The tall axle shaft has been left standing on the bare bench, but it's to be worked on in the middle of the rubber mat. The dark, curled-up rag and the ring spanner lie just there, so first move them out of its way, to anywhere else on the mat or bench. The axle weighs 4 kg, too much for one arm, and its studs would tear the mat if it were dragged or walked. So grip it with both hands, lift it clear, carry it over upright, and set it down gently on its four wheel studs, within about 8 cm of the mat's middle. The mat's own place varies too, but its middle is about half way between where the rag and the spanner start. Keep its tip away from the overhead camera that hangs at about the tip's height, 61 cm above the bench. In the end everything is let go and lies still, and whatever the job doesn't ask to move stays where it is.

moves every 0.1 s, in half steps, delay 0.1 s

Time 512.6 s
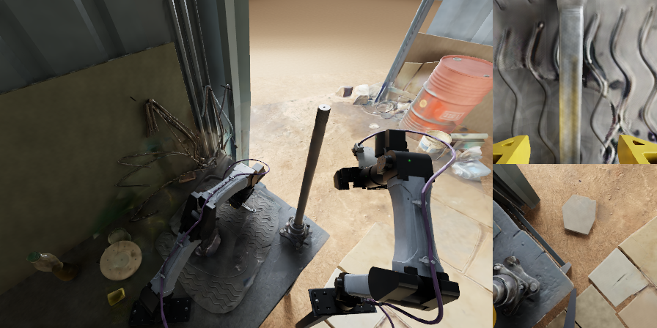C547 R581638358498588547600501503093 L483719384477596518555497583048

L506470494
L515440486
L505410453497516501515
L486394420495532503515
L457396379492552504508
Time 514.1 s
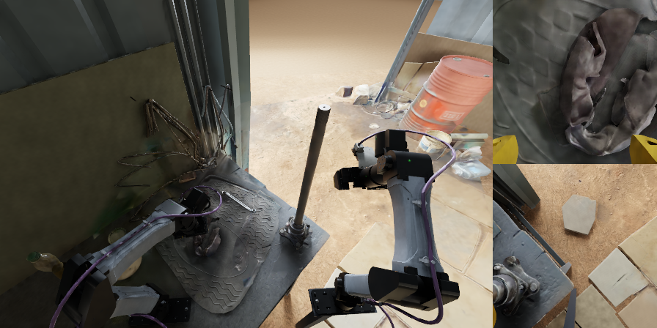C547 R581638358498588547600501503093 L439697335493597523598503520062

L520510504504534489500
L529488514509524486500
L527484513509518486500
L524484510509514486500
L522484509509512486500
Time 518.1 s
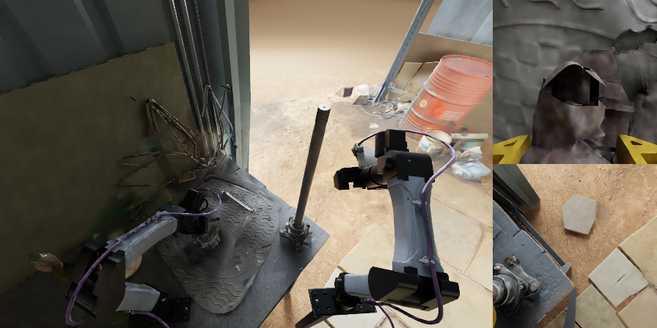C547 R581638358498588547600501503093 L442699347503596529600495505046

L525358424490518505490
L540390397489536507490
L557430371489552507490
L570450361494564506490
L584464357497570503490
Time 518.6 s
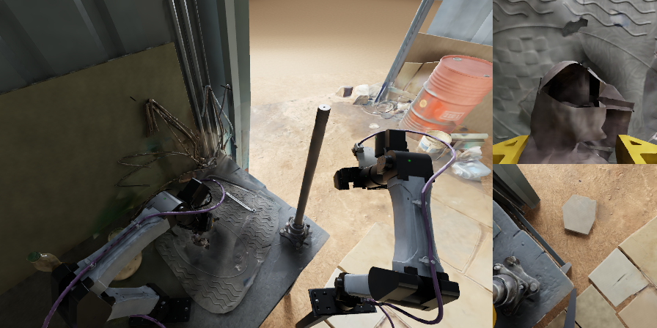C547 R581638358498588547600501503093 L454680332509596525598497478045

L590472359499572502490
L586486364499572502490
L581496373499570502490
L565526397500554500490
L554558419500542500490
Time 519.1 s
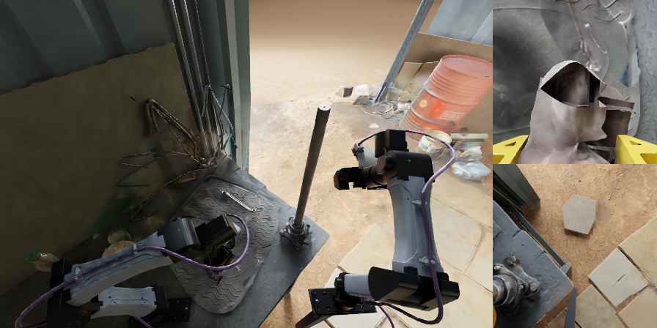C547 R581638358498588547600501503093 L473679306519597516573497432045

L534598452500522500490
L528614478502510494490
L525612495504502489490
L528604503505500485490
L535582507506498483490
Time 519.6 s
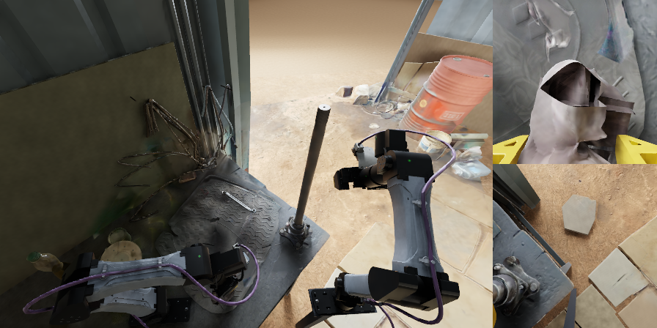C547 R581638358498588547600501503093 L473705299513598512565501424045

L535564507506498483490
L535530507506498483540
L530510505505498485540
L515506501502498492540
L513494500502498492512
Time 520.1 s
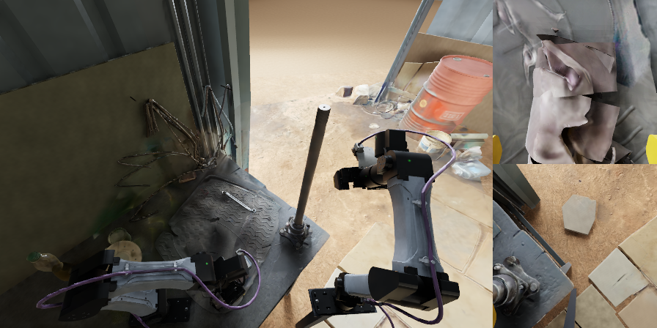C547 R581638358498588547600501503093 L476715300518597514565499424087

L511490499502498492506
L507492498
L504492499
L502494501
L502494501
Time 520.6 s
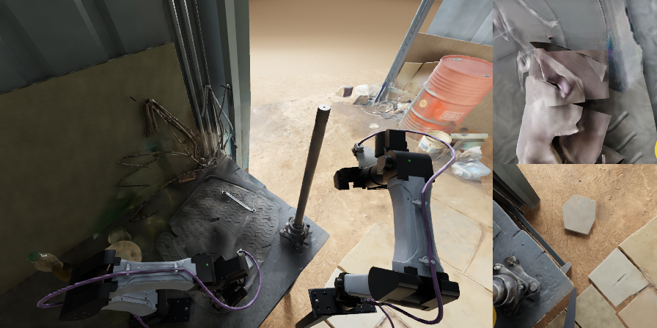C547 R581638358498588547600501503093 L477714300520597514566498425092

L499494502
L499494502
L491462495
L481430487
L485390495503502499500
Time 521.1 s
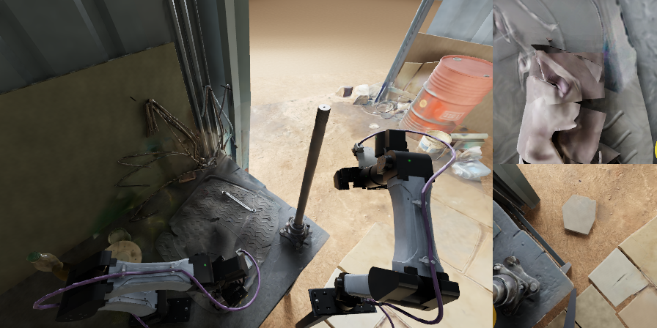C547 R581638358498588547600501503093 L477711299522596514566496425092

L494362506506502496500
R485486487515490505500 L510382526518504478500
R471472472528480511500 L515414538526510464500
R450452454548468520500 L529446560536512455500
R435426447564458523500 L557456577541514444500
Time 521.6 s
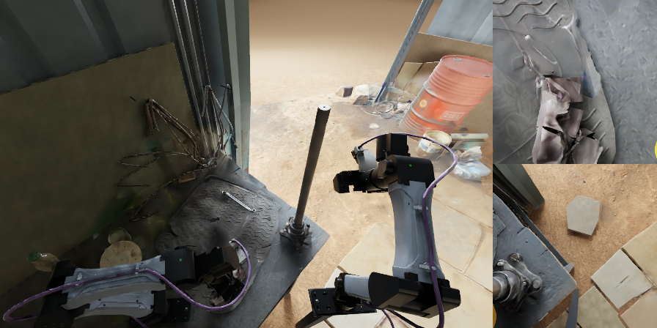C547 R579638353492585552600505507093 L481690303542588523563490423092

R422416449574450526500 L585454589546518437500
R416414454575444527500 L603440592549520428500
R411420463575442529500 L614422590551524420500
R406418467577438527500 L621410588555526415500
R397416473579436528500 L621404586558528414500
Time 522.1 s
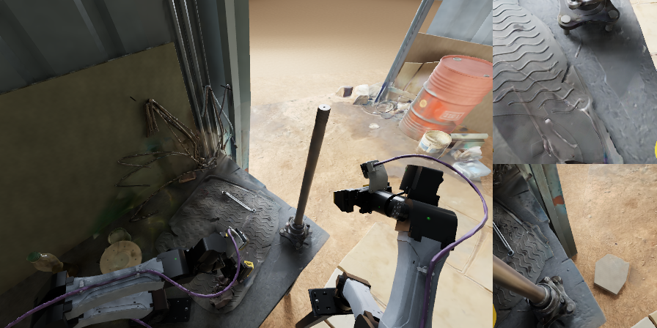C547 R568627340465554576593513533093 L494689322569561538556487418092

R392412476582438527500 L618396584558528412500
R396414483577442523500 L618386578559528414500
R402414485573448522500 L618380572559526414500
R437426494551464517500 L617386561549520432500
R468438496536482512500 L615382554543516447500
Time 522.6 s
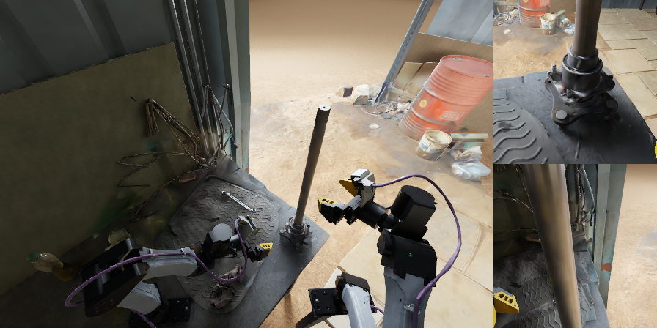C547 R552621336435517574576506565093 L516689338588527539544486411092

R489446496525492506500 L583376535535512457500
R492466493516494503500 L547404517526510471500
R492478491510494501500 L520450502518508485500
R492486491508494501500 L515474499513506492500
R494490492506496500500 L515476499513506494500
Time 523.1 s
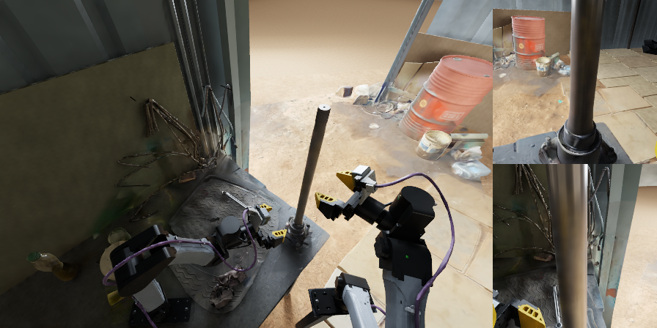C547 R551615336434509574575502567093 L525676344591509540541489409092

R496494494 L515476501511506493500
R497498497 L513480500510506495500
L510484501508504496500
L504492499
hold
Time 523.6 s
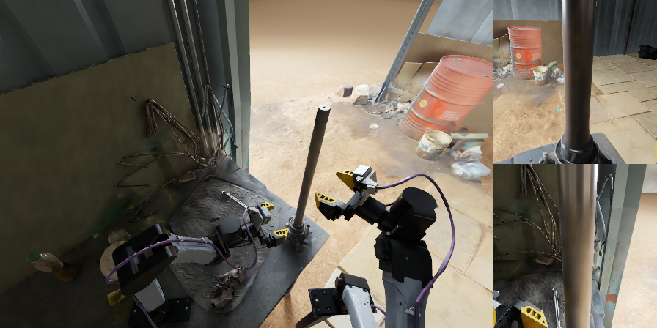C547 R551614335433507574574500567093 L527673344593504538538492408092

hold
L499504502
hold
hold
hold
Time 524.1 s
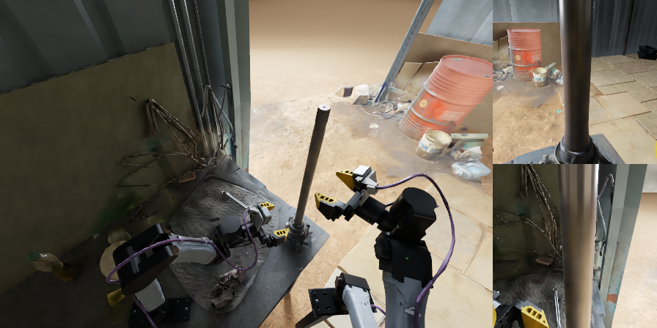C547 R550614335433507574574500568093 L527673344593504537538493408092

hold
R491502514500500500487 L520500509498500499488
R479504525500502500487 L539500515500500500488
R469502545500504500482 L563500525498500499483
R471500564500510500489 L575504529497498501489
R478500579499516502492 L576510531496498505492
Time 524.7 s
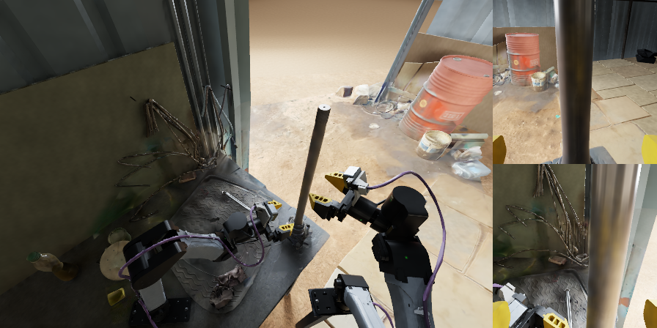C547 R543615336426508567567500574070 L537670347593500536535493407071

R482500582499520502500 L571518534494496506500
R489496572504520501492 L557524531493494508492
R492488558508518502494 L546528527492494510493
R500484546508516502460 L529530520492494510460
R501484536508514502460 L518528516492494510460
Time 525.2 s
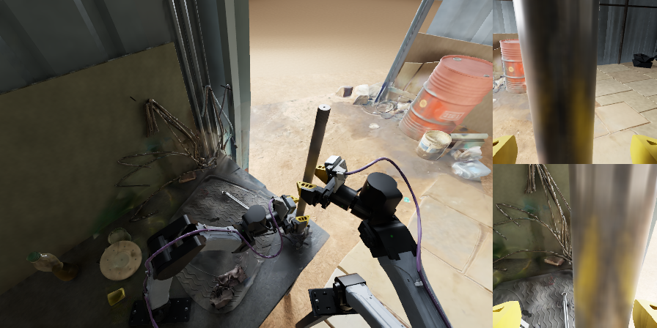C547 R538617346430510571571502570045 L550669352594499534534494406045

R505484525506510502460 L505528510492492510460
R496484507506500502472 L503528503492496510473
R496484505505498504472 L500528500494496511473
R497484503505498504472 L498528499495496509473
R497484503505498504490 L498528499494496511490
R497484503505498504490 L498528499494496511490
R497484503505498504490 L498528499494496511490
R497484503505498504490 L498528499494496511490
R497484503505498504490 L498528499495496509490
R497484503505498504490 L498528499494496511490
R497484503505498504490 L498528499494496511490
R497484503505498504490 L498528499494496511490
R505432491528502505490 L489438494510498482490
R511382478552504508490 L479348487523498455490
R510384482550504508490 L481352487522498457490
R509392486546504507490 L481356487522498457490
R509392486546504507490 L481356487522498457490
R509392486546502507490 L481356487522498457490
R507392485546502507490 L481356487522498457490
R507392485546502507490 L481356487522498457490
R509392486546502507490 L480358489522498459490
R507394485546502507490 L480360489522498459490
R505394485546502507490 L481362487522498459490
R505394485546502507490 L480364489522498459490
R502450494522500503490 L491432495511500480490
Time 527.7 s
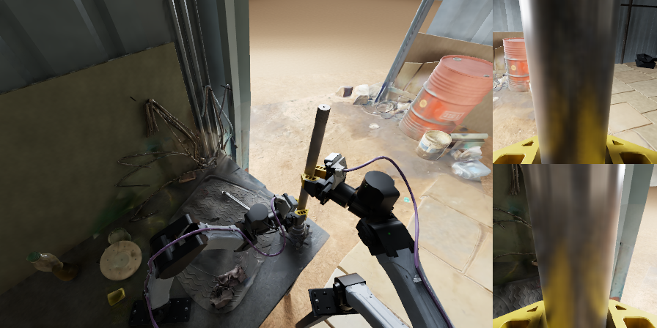C547 R539617348433510574574501567028 L550669353593499536536493407028

R496506505496498501490 L500500500502500501490
R494506504
R494504504
R496504505
R496504507
